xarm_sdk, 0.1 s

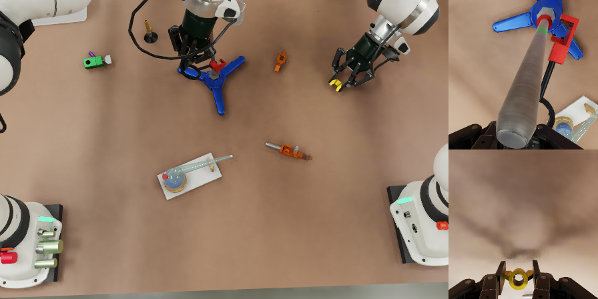R 393 -369 19, -42 55 -72, -79 -61 0, 38. L 377 83 201, -27 36 -89, -56 -81 -16, 9. Camera -185 -6 1067, 34 0 -94, -5 -100 -2
right.set_servo_cartesian([392.8, -368.6, 19.0, -179.8, 43.9, -52.1])
right.set_gripper_position(360)
left.set_servo_cartesian([377.1, 83.5, 200.7, -170.0, 25.2, -30.3])
left.set_gripper_position(86)

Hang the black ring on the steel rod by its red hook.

right.set_gripper_position(544)
left.set_servo_cartesian([379.2, 87.2, 200.7, -170.7, 25.0, -30.9])
left.set_gripper_position(1)
